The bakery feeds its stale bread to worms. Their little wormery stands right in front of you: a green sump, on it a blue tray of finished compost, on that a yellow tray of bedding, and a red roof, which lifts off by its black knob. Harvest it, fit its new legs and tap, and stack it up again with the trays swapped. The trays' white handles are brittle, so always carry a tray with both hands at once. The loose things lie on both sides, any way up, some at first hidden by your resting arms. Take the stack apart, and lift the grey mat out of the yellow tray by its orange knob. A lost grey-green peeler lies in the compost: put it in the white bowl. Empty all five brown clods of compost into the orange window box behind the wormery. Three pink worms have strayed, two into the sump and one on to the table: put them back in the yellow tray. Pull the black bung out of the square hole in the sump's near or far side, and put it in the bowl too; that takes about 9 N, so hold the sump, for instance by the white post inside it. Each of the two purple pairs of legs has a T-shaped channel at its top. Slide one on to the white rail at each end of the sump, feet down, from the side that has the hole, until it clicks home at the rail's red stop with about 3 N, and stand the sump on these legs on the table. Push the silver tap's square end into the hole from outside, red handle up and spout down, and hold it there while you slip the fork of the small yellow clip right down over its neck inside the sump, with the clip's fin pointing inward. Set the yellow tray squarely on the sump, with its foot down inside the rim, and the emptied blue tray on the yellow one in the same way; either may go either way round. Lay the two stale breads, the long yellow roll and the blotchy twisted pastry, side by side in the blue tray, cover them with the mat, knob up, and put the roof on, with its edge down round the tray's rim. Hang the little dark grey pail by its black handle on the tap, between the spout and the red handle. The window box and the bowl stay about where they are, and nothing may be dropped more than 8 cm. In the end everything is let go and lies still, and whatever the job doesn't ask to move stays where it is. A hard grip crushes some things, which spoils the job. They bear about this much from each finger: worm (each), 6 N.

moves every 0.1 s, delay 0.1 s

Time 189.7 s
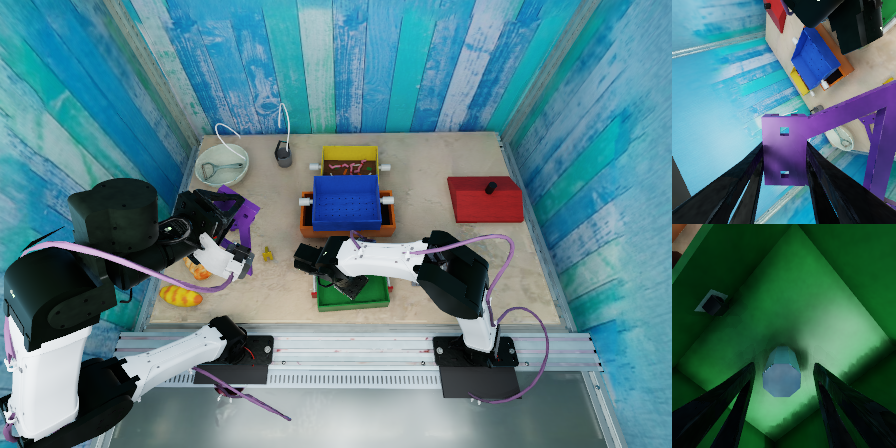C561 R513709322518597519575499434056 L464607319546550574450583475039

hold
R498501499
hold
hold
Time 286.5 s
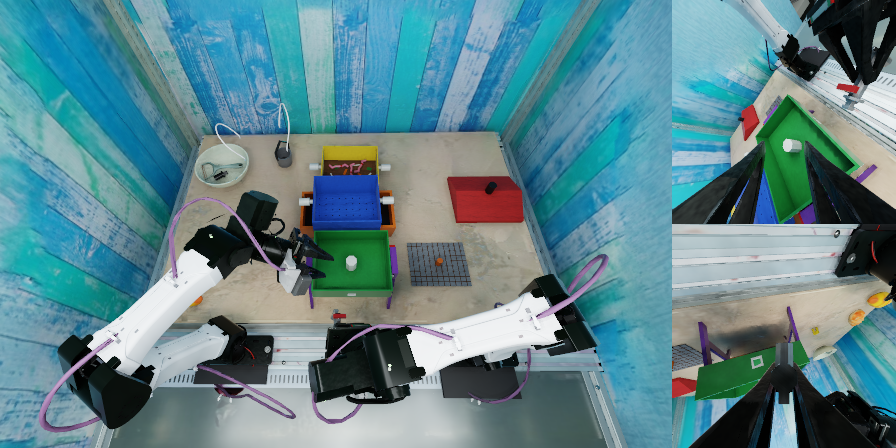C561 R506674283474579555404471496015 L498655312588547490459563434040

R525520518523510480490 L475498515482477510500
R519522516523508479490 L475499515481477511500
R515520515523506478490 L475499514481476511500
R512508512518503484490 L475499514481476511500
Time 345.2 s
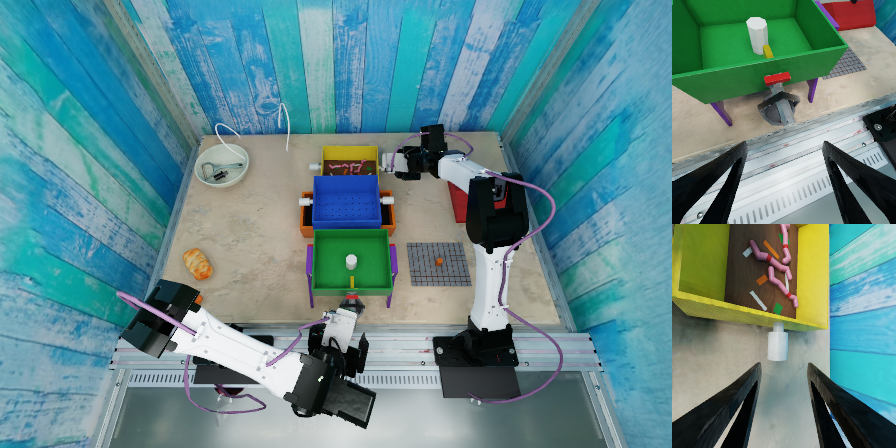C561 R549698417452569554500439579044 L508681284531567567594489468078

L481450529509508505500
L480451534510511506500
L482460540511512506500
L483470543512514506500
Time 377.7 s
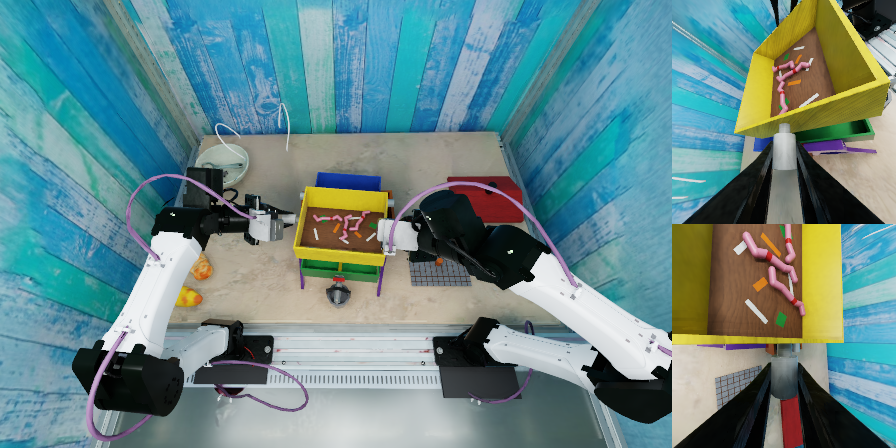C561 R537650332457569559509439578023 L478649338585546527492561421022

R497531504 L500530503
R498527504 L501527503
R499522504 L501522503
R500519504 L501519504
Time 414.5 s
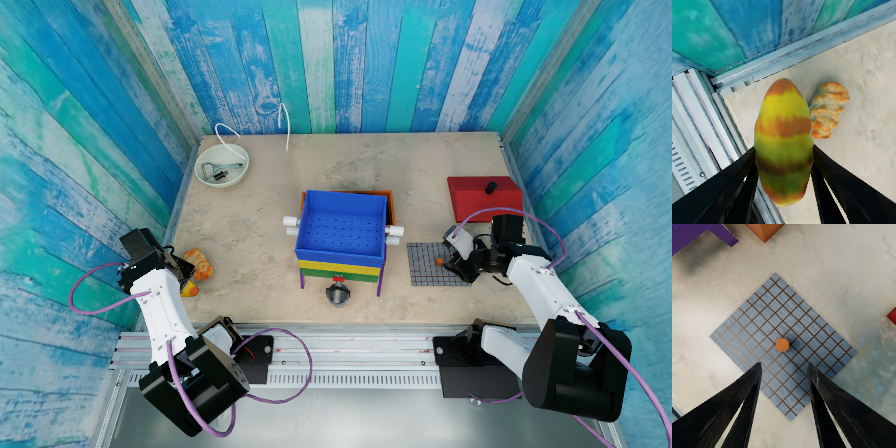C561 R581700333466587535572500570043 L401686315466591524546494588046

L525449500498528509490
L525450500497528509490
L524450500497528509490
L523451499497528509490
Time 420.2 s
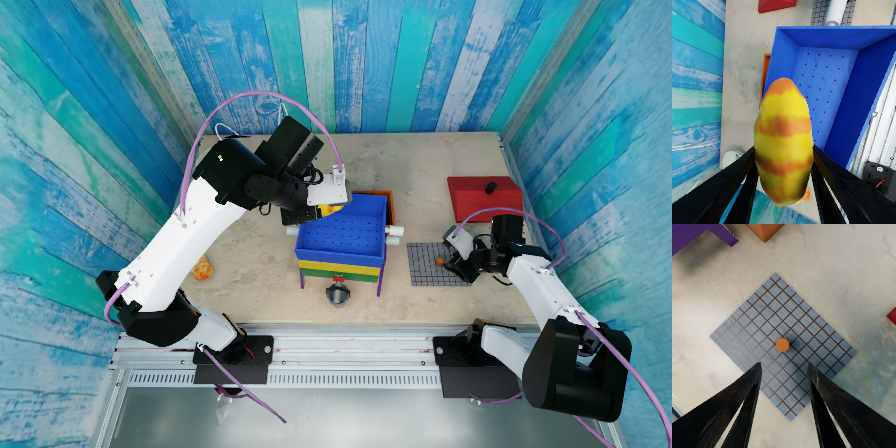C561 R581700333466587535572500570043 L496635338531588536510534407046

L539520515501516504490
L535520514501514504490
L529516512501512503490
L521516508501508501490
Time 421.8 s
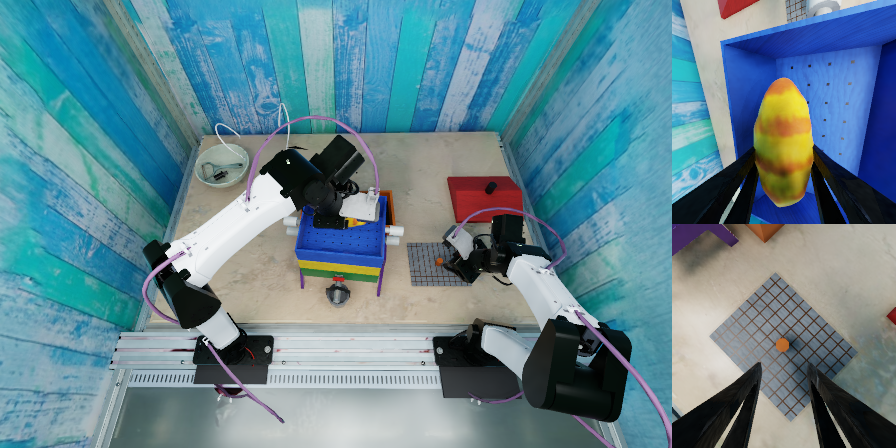C561 R581700333466587535572500570043 L508653342528592528489532406046

L504500501502500497490
L503498501502500497490
L503498501502500497490
L503498500502500497490
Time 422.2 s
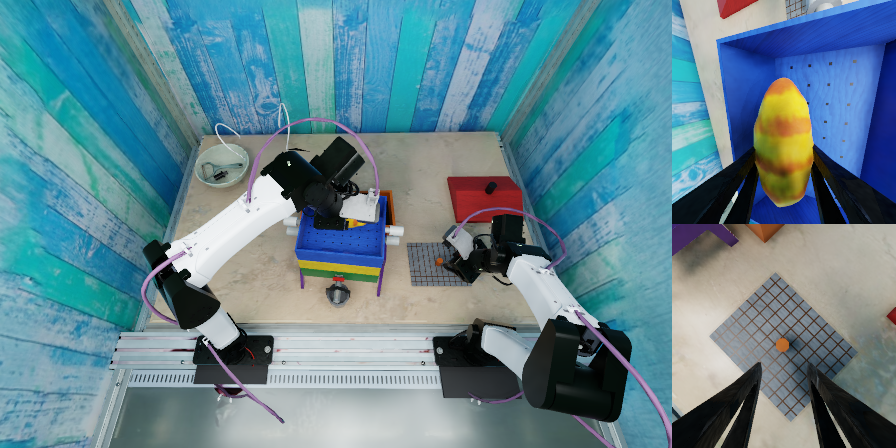C561 R581700333466587535572500570043 L508654342529592528490532406046

L503498500502500497490
L502498500502500497490
L502497501
L501498501
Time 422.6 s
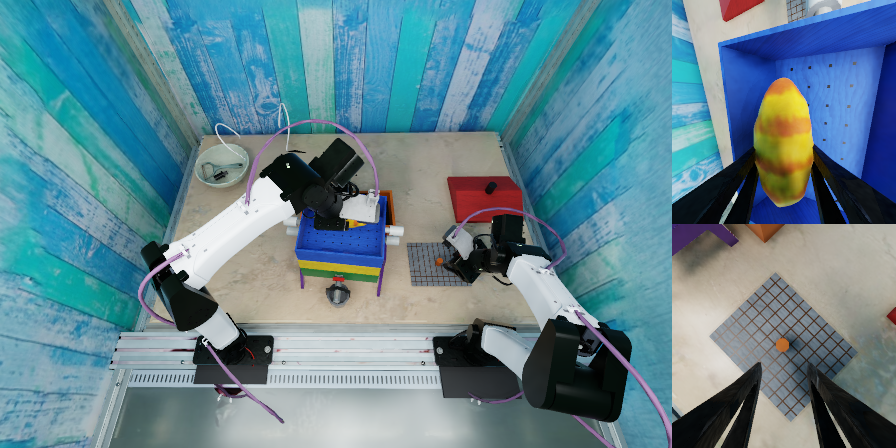C561 R581700333466587535572500570043 L508653342531590530490534407046

hold
hold
hold
hold
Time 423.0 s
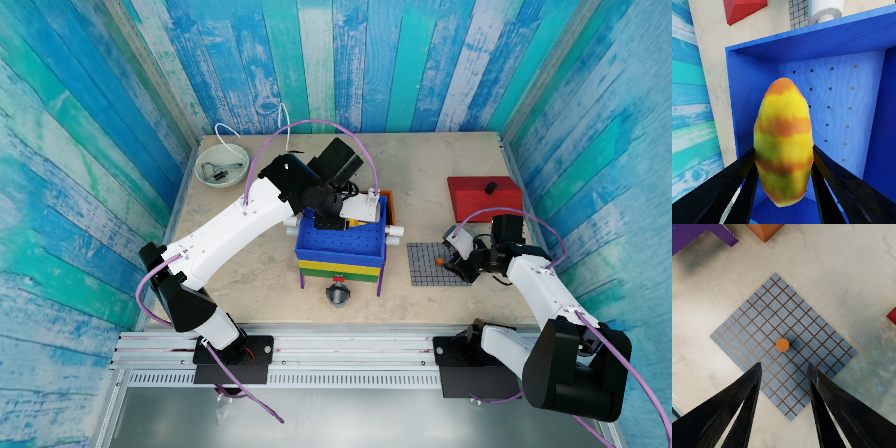C561 R581700333466587535572500570043 L509653342532590530490535407046

L499501499499500501514
L499501500499500501510
L499501500499500501509
hold
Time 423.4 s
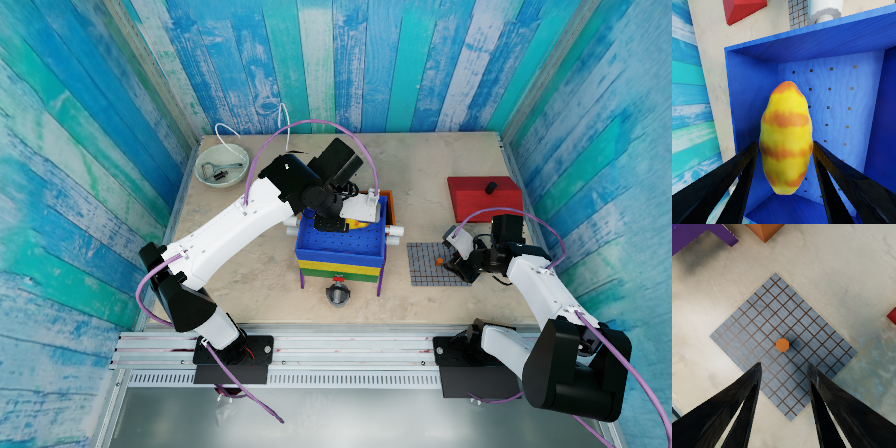C561 R581700333466587535572500570043 L509653342532590530490535407057

hold
hold
L499497499
L499494499
L498490499
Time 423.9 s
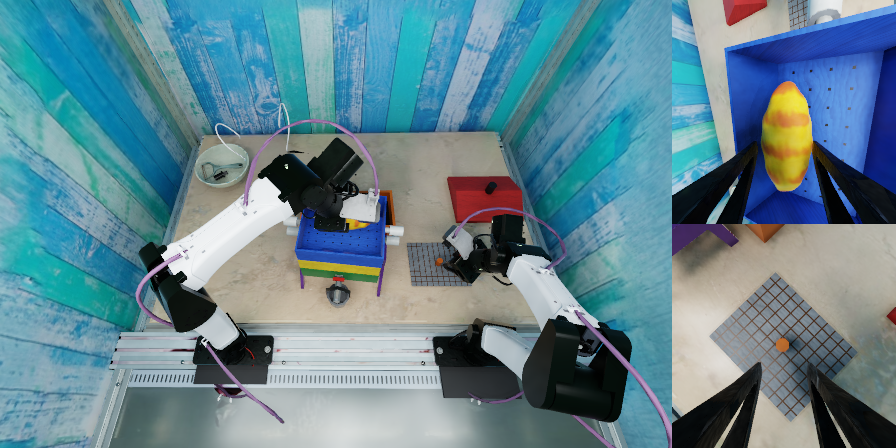C561 R581700333466587535572500570043 L509652342532590530490535407057

L497491499
L496487496
L494485494498500503500
L493481494497500503500
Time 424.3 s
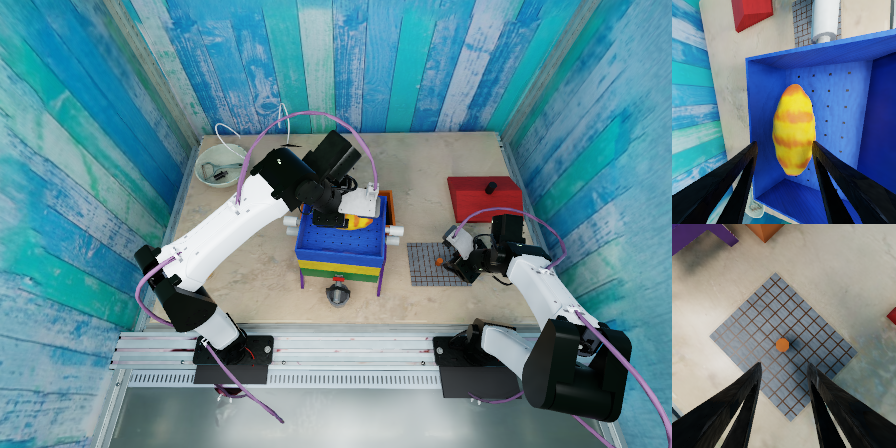C561 R581700333466587535572500570043 L509645342535588533491538408057

L492483493497500504500
L480491493496493503500
L467500492495486502500
L455502492495479501500
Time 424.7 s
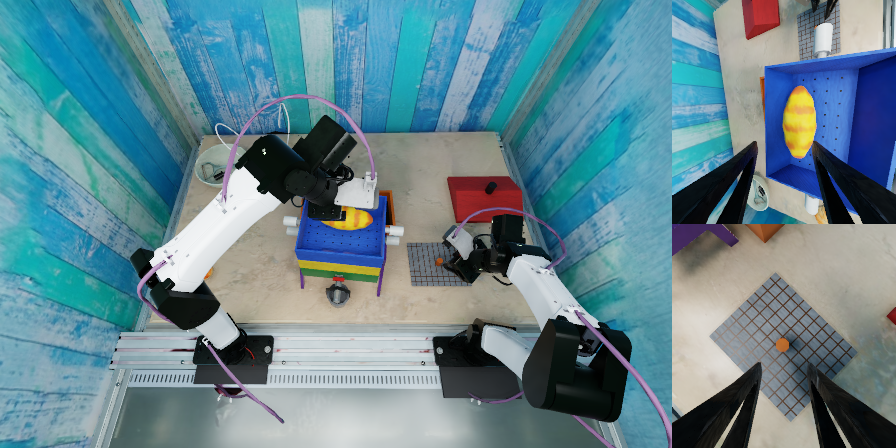C561 R581700333466587535572500570043 L507639341535588533494537407057

L446496492497475498500
L456494495499479498500
L457496496499478498500
L456500498498476499500
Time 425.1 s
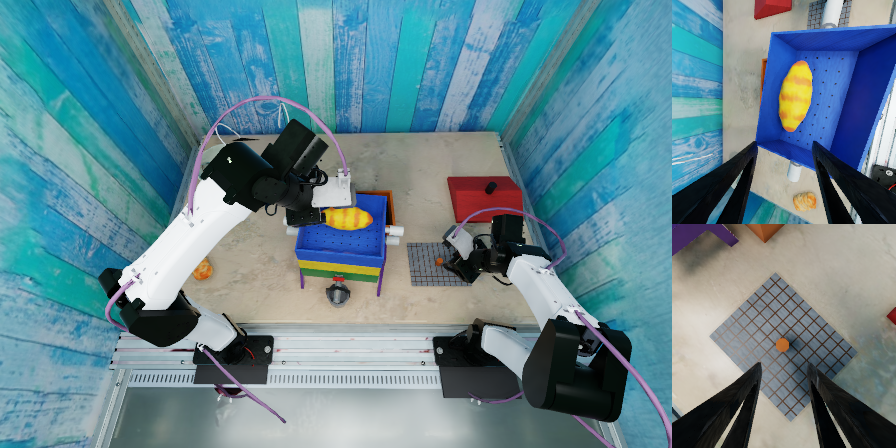C561 R581700333466587535572500570043 L494635338534586538513536408057

L462505500498479501500
L458502499499478500500
L455501497499476499500
L460503498499479500500
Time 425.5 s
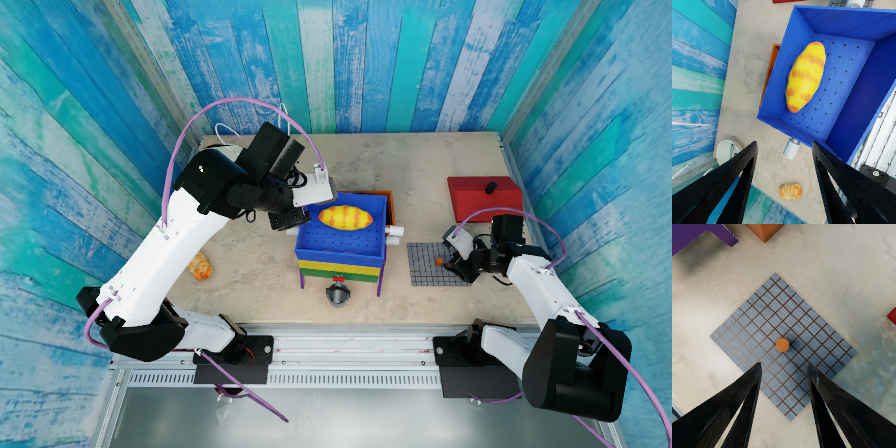C561 R581700333466587535572500570043 L484635337529586543532534411057

L457502497499478499500
L455504497499477499500
L460506498498480500500
L458505496498479499500
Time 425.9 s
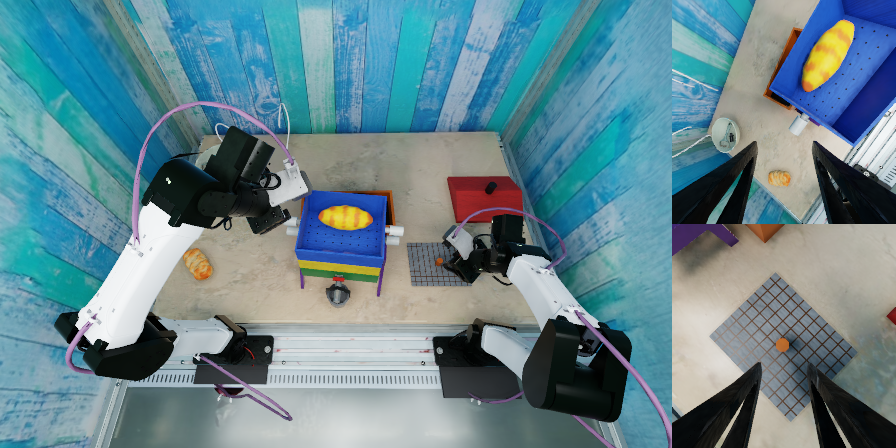C561 R581700333466587535572500570043 L472633337524584549550532420057

L456505496498477499500
L462507496498480500500
L461506494498480499500
L458507494498478498500
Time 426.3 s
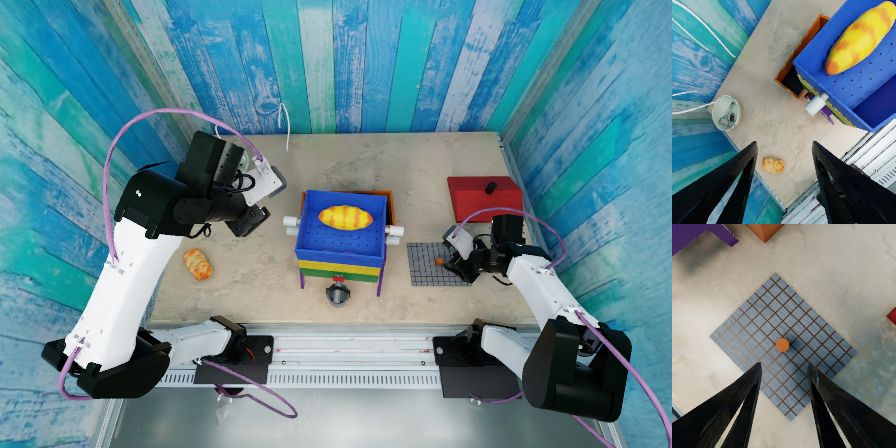C561 R581700333466587535572500570043 L462633336518583553564531430057

L463508496497481499500
L463510494497481498500
L462512494497480497500
L467513494497483497500
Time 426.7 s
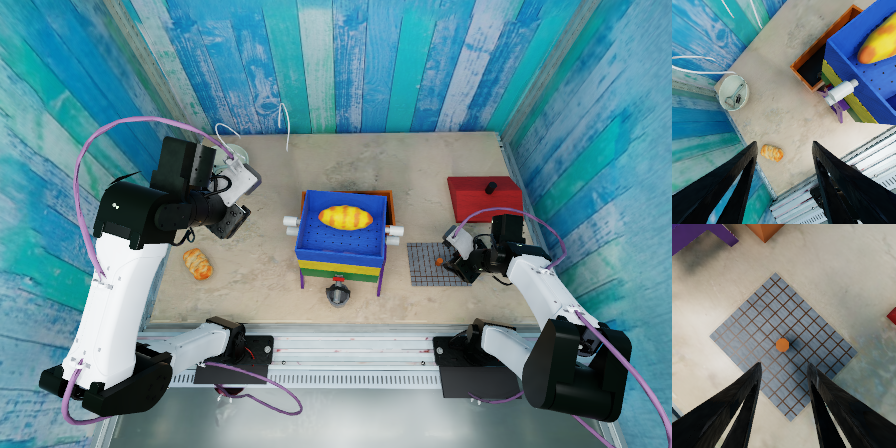C561 R581700333466587535572500570043 L448634335508583556579529446057

L469515494499483496500
L469519495499482495500
L474517498500484495500
L477519503502483495524
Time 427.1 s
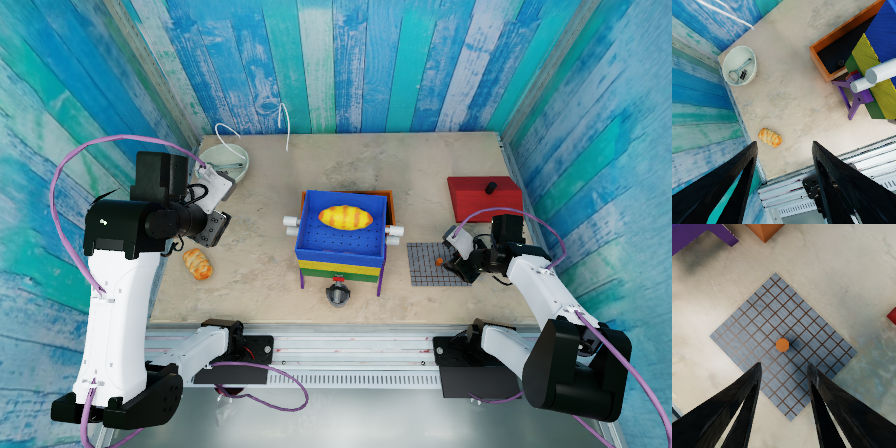C561 R581700333466587535572500570043 L437639331499585553589525461057

L478524506504482494524
L481521507503484495513
L480523507504482495500
L480525509506480495500
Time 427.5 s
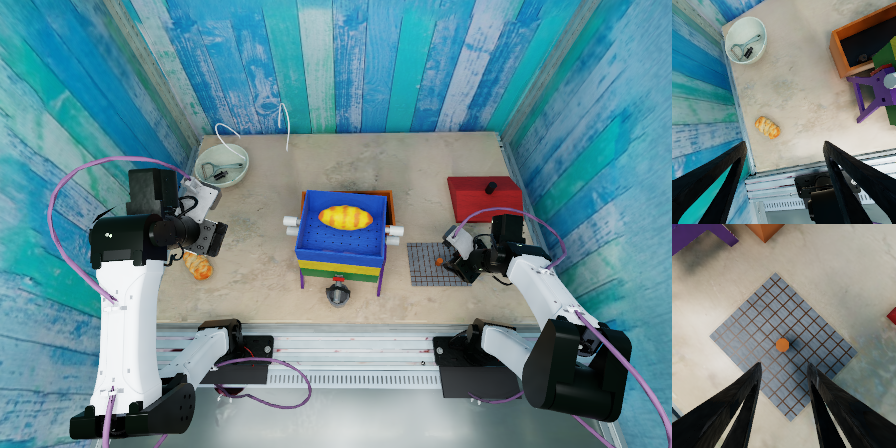C561 R581700333466587535572500570043 L431647330495585553595521475080

L483523508505483495500
L481523508505481495500
L479525510506479496500
L482523508505482496500
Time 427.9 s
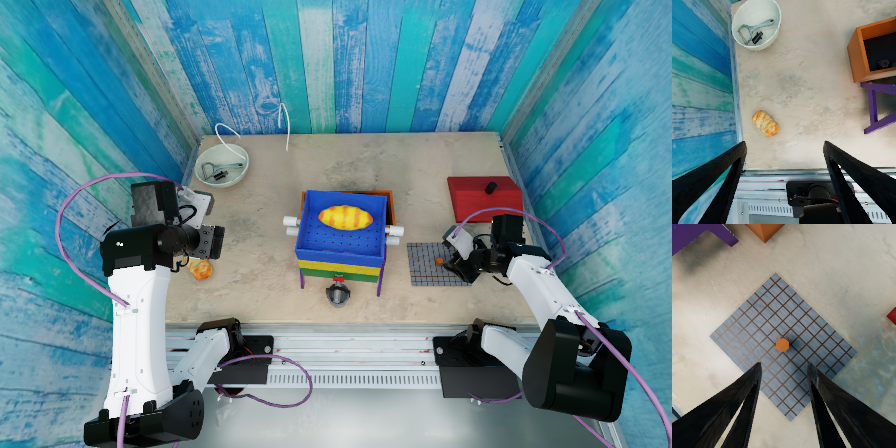C561 R581700333466587535572500570043 L426657330490585551598516493080

L480526507505480496500
L477526508507477497500
L480523507506480497500
L478525507505479498500
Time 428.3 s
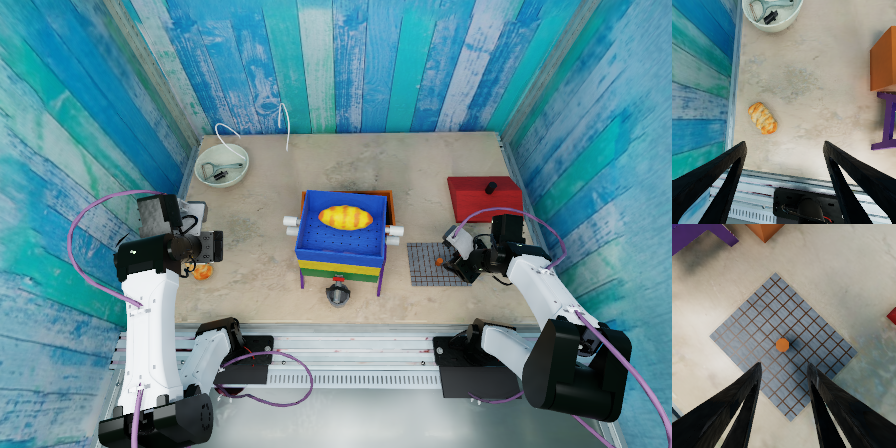C561 R581700333466587535572500570043 L423667329486586549599510510080

L474526508506476498500
L476523506505479499500
L475525504504478499500
L472526506505476500500
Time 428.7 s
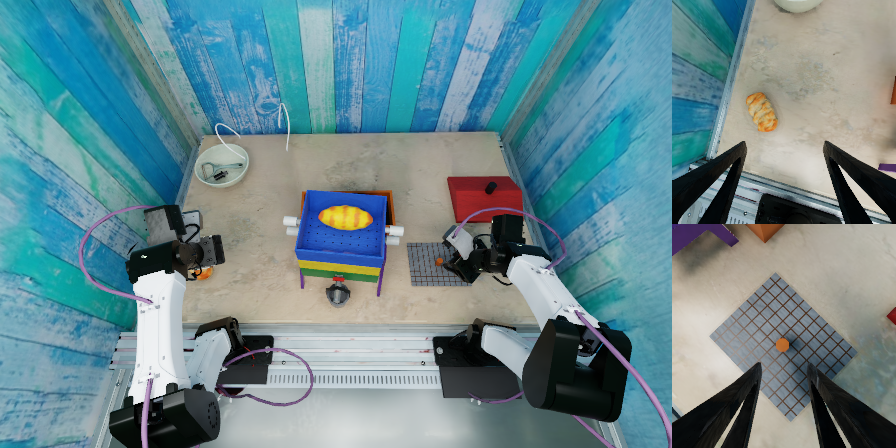C561 R581700333466587535572500570043 L418675329482586547596505527080

L475524504504479500500
L474528503504478500500
L472528505504476500500
L475526504503479500500
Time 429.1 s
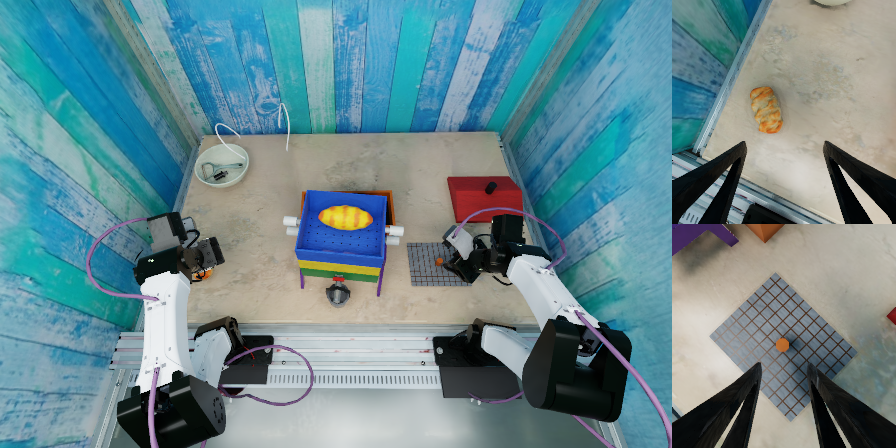C561 R581700333466587535572500570043 L413684329477586545590501544080

L475524504503480500500
L476521505504481501500
L477521504503482501500
L480517504503484502500
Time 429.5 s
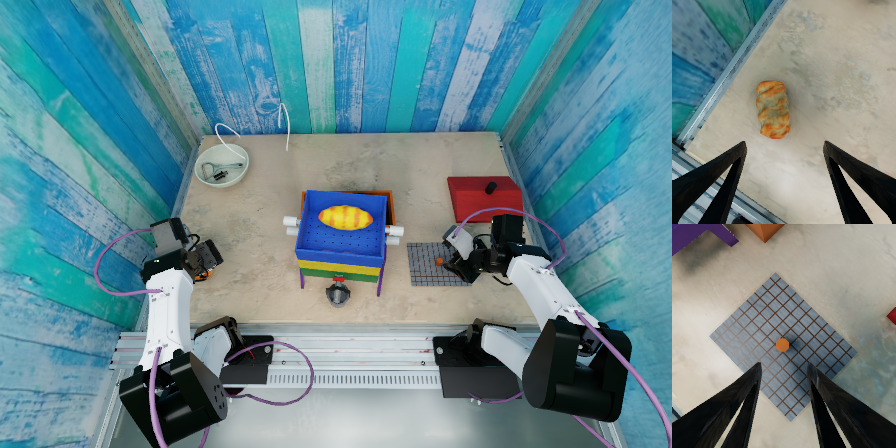C561 R581700333466587535572500570043 L409693329474587541582498557080

L482514504502488503500
L484512504502491503500
L485511503501493503500
L486511502501495504500
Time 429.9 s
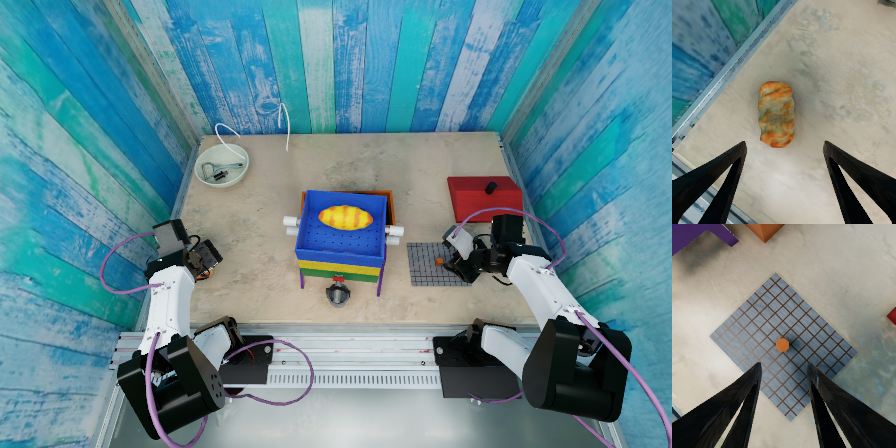C561 R581700333466587535572500570043 L407696331472587540578497563080

L487510502501496504500
L488510502500496503500
L488511502500496503500
L489510502500497503500
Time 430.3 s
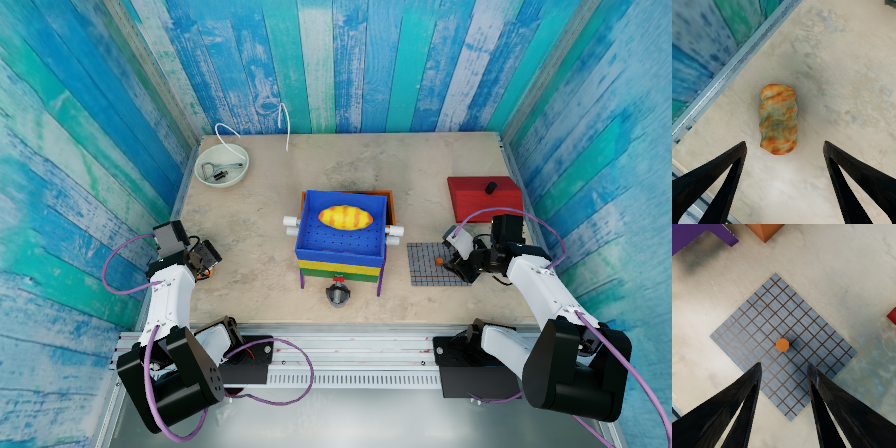C561 R581700333466587535572500570043 L406698332471587540577496564080

L490508500500497503500
L491505500500497503500
L493505499499497503500
L494505498499498503500
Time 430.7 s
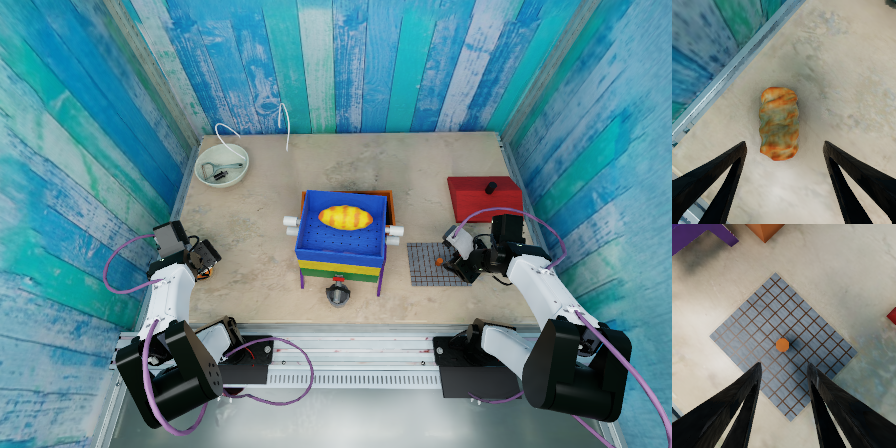C561 R581700333466587535572500570043 L405699332470586541577496564080

L494505498499498502500
L494505498499498503500
L494504498499498502500
L495503498499498502500
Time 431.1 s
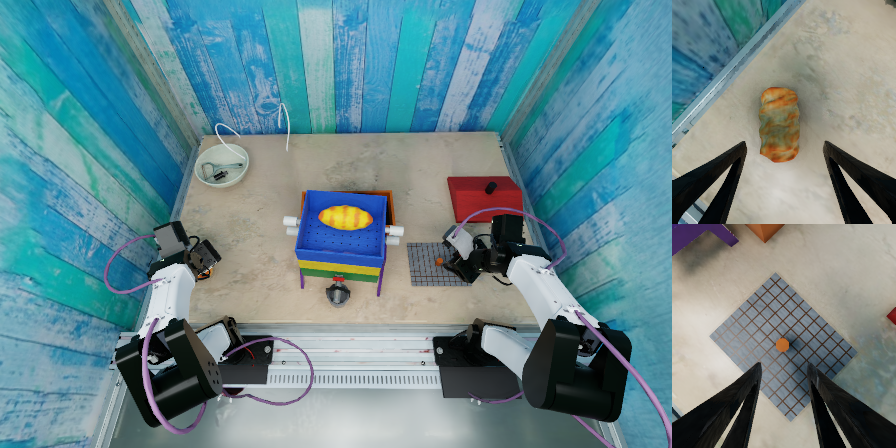C561 R581700333466587535572500570043 L405700332469586540576497565080

L496501499
L497500499
hold
hold
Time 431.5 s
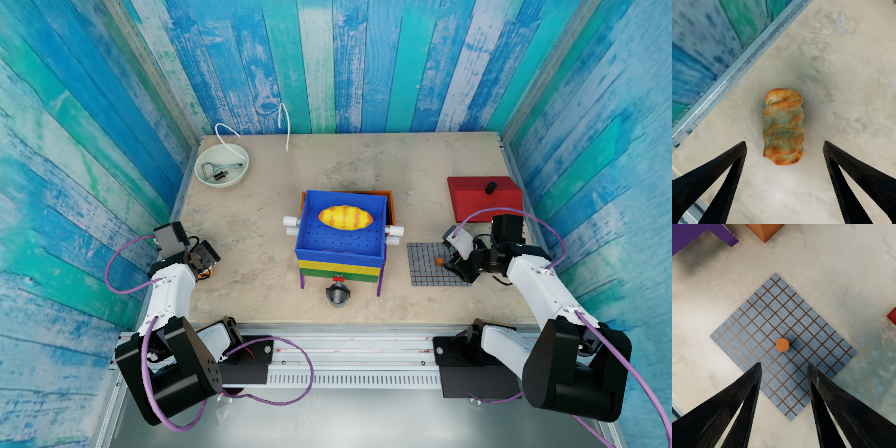C561 R581700333466587535572500570043 L403700332467586540575498566080

hold
hold
L498509503
L495515505499499500500
L493518507
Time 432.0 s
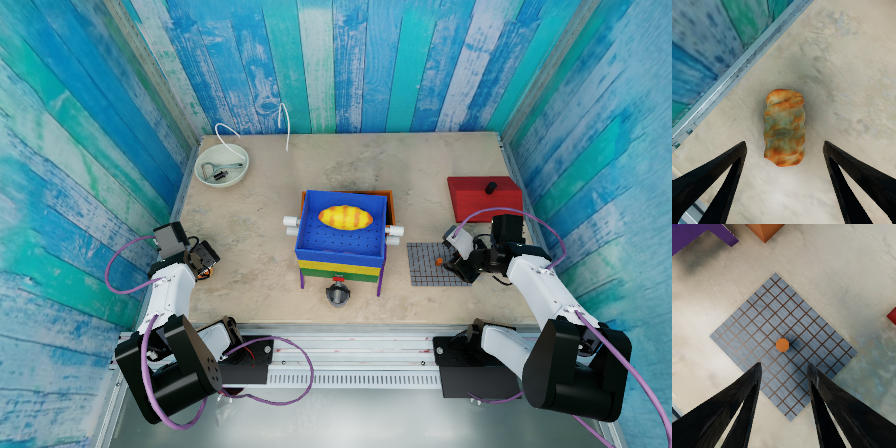C561 R581700333466587535572500570043 L403703332468587538575499566080

L493512508
L492507510503499501500
L493505509503500502500
L494506508
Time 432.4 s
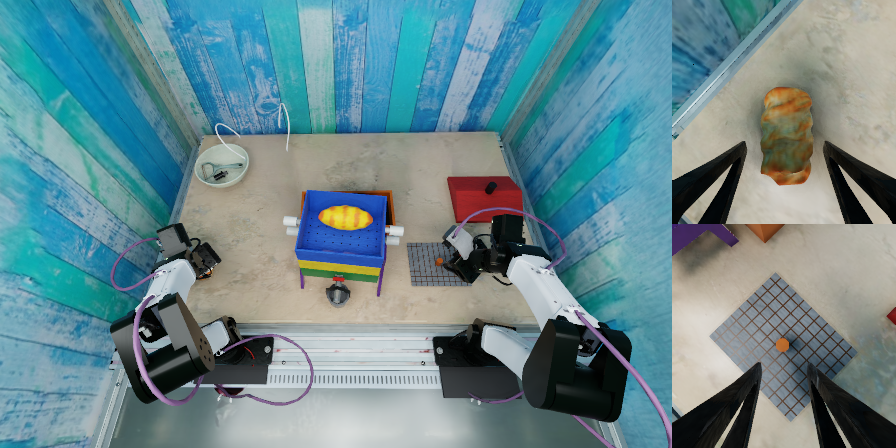C561 R581700333466587535572500570043 L401707333467587537574499567080

L496506507
L496505506501500501500
L496505506
L496505505
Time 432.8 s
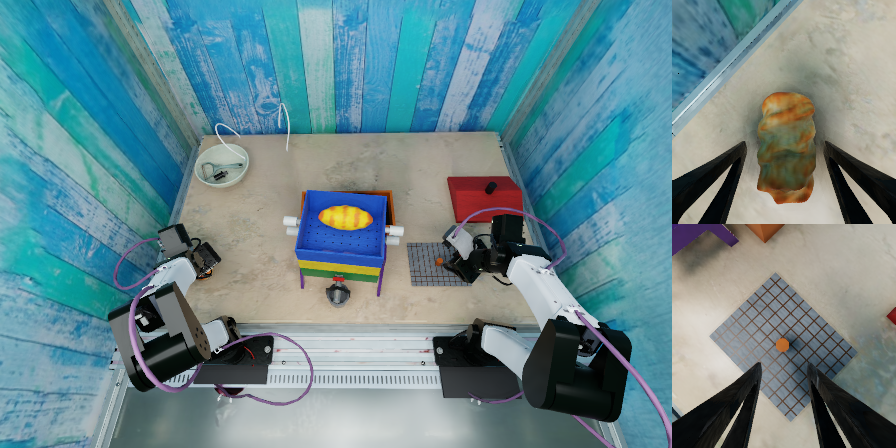C561 R581700333466587535572500570043 L400709335467587537574499567080

L497503504
L498501503
L499500502
hold
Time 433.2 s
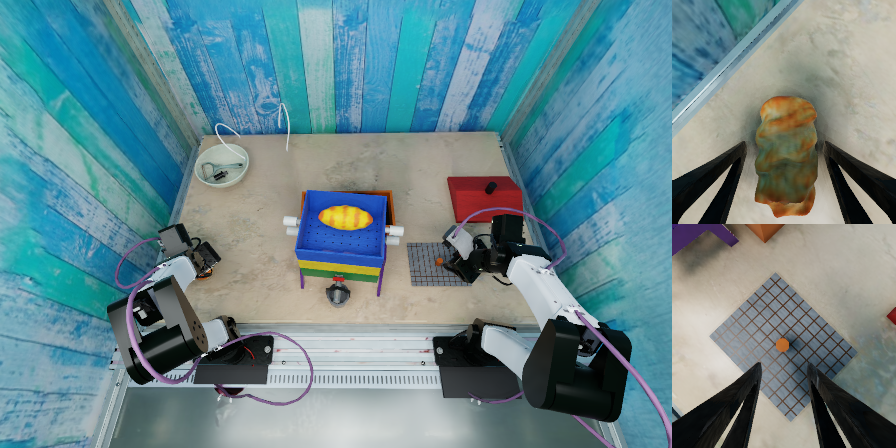C561 R581700333466587535572500570043 L399710336467586538574499567080

hold
hold
L500500500500500500460
L500500500500500500460
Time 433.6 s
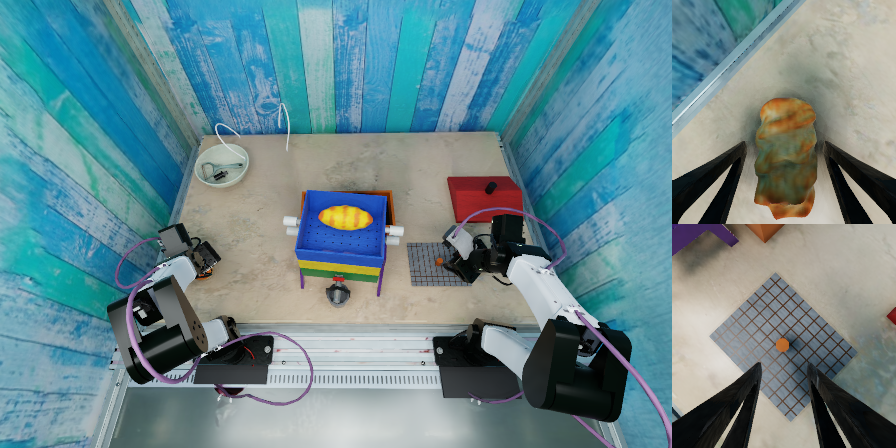C561 R581700333466587535572500570043 L399710336466586538574499567061

L500500500500500500460
L500500500500500500460
L500500500500500500460
L500500500500500500460
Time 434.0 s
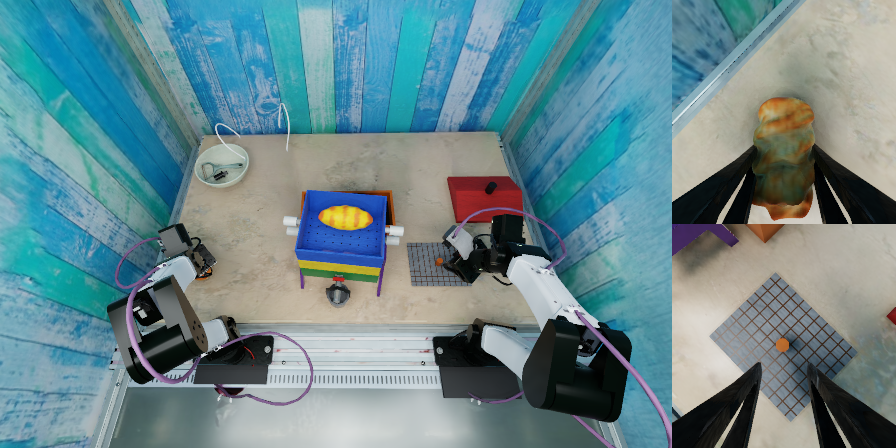C561 R581700333466587535572500570043 L399710336466586538574499567049

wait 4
L500497500
L500494500
L500482500
L500470500
L507457500500507500490
L513450501500514500490
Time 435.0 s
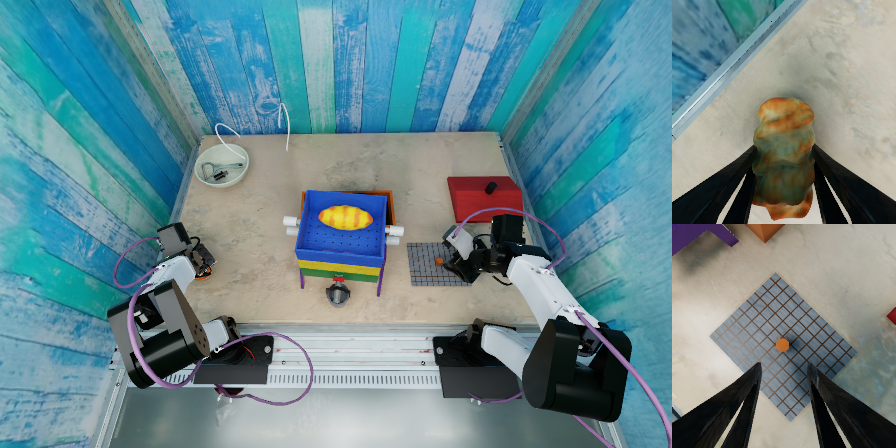C561 R581700333466587535572500570043 L399705336466586539574499567049

L523449497499522499490
L531452494497527497490
L536452493496530496490
L538451493496531496490
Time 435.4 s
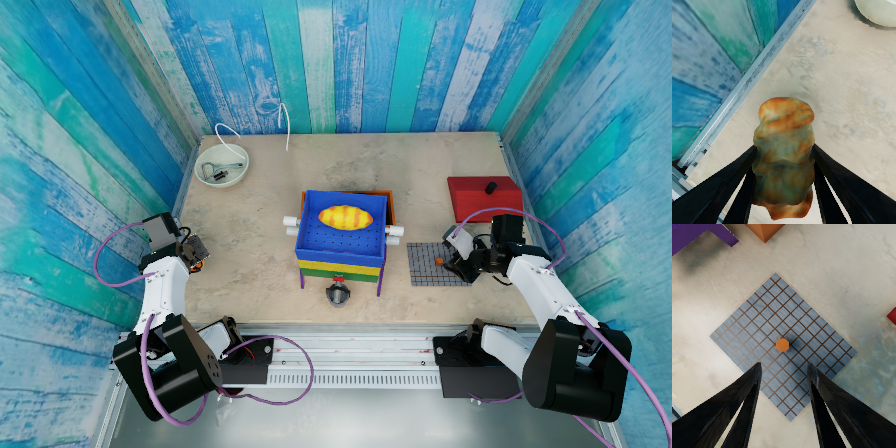C561 R581700333466587535572500570043 L403689337471584546586502551049

L540451493496532496490
L541451492496533496490
L542451491496533495490
L544450490497534495490
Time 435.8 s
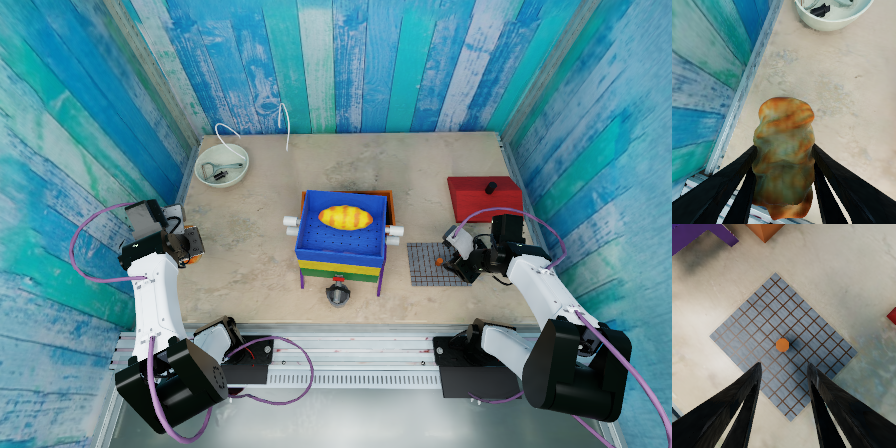C561 R581700333466587535572500570043 L409674337483584551596504527049

L546450490497534495490
L547452489496534495490
L547455488495534494490
L547457487495534494490
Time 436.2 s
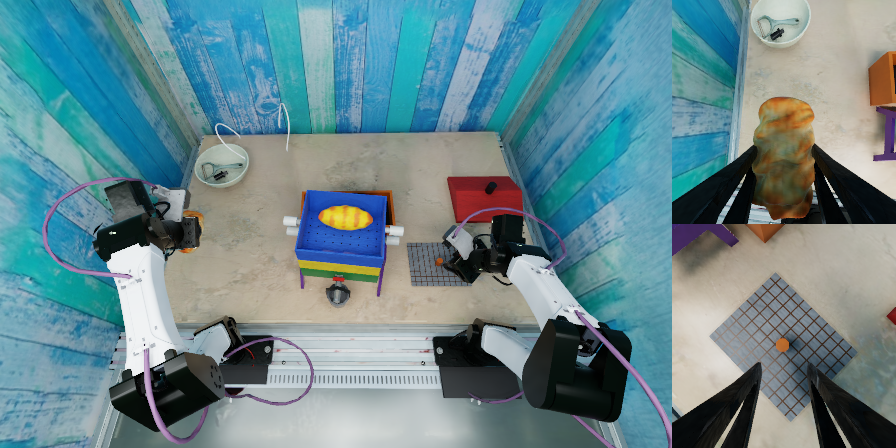C561 R581700333466587535572500570043 L417657337496584553600506497049

L550458485495533494490
L554459484496533494490
L558466482496532494490
L559473481495530493490
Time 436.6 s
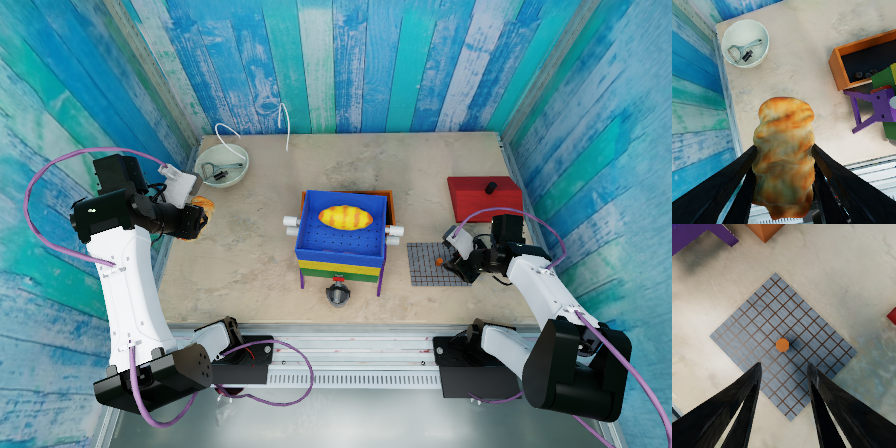C561 R581700333466587535572500570043 L428644338511585551594507467049

L549483481495523493490
L548488482495522494490
L550490482496522494490
L545490484497520495490
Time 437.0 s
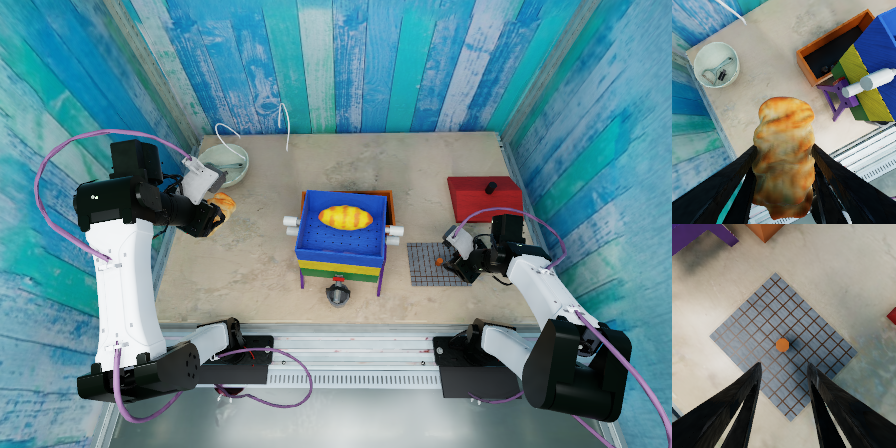C561 R581700333466587535572500570043 L441641336524586544584505445049

L545491485497519495490
L547491485497520495490
L542492485497517495490
L542492485497517496490
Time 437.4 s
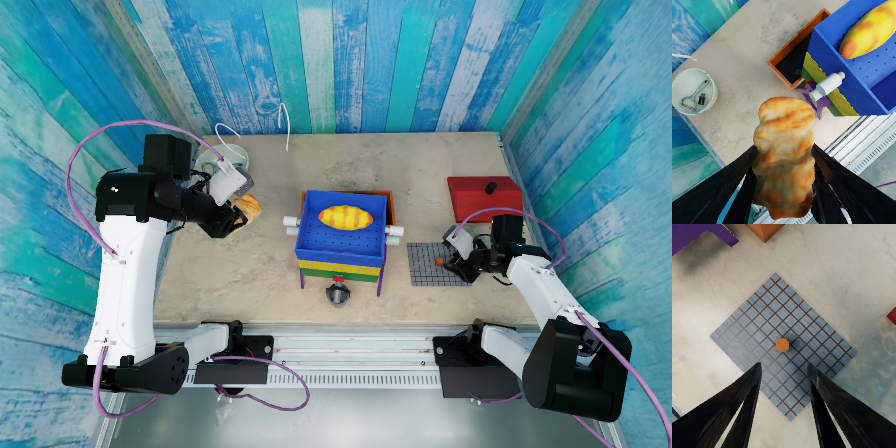C561 R581700333466587535572500570043 L453640335532587538571505430049

L543492486497518496490
L538492487497515496490
L538493488497516496490
L541492488498517496490
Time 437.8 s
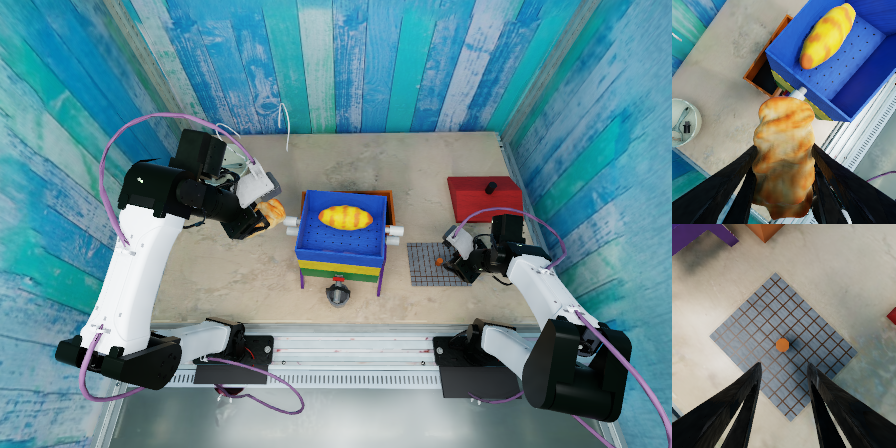C561 R581700333466587535572500570043 L466641333539587529555503417049

L537490490499515496490
L540490490499517496490
L542490491500518495490
L538489492500516495490
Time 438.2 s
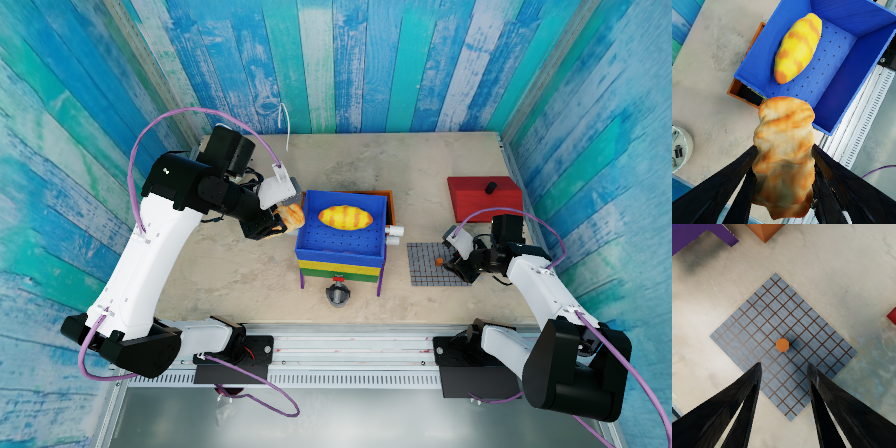C561 R581700333466587535572500570043 L477641332543588520540501408049

L542490491500519495490
L544489491500521495490
L541489491500519494490
L543493489499521494490
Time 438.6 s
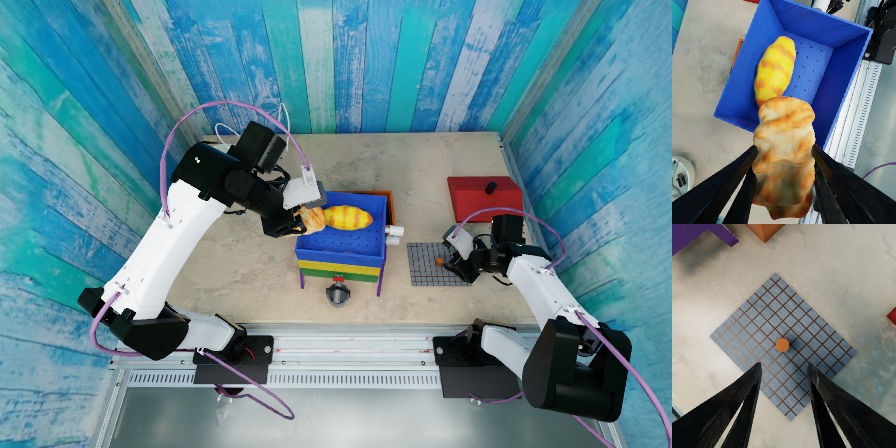C561 R581700333466587535572500570043 L489642331545589512522502403049

L544496488499522494490
L540494488499520494490
L540499488499521494490
L536501489499520494490
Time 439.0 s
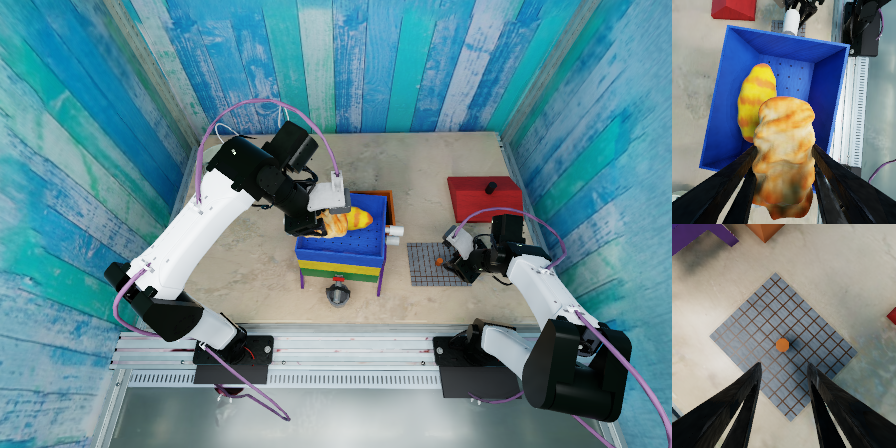C561 R581700333466587535572500570043 L499644331546589503505501400049

L532500489499518493490
L524503489498513493490
L515504490499508493490
L510502489498505494490
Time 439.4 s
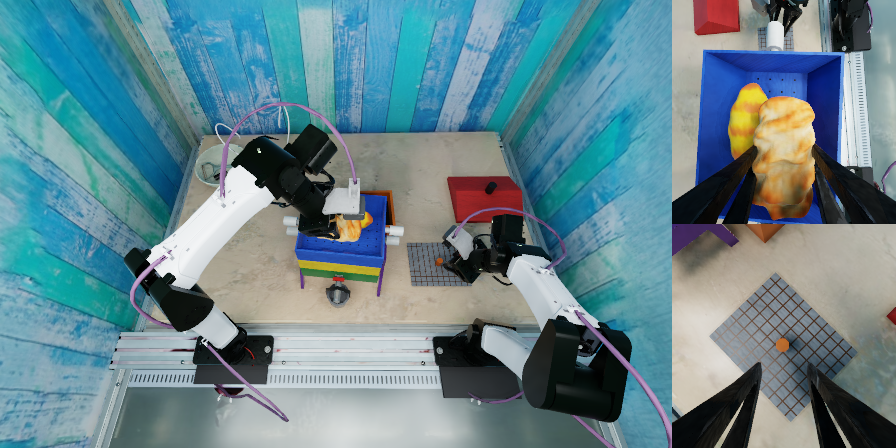C561 R581700333466587535572500570043 L505648331547588499493502400049

L508504488497504495490
L508498488498504494490
L507498487498504494490
L506498487499504494490
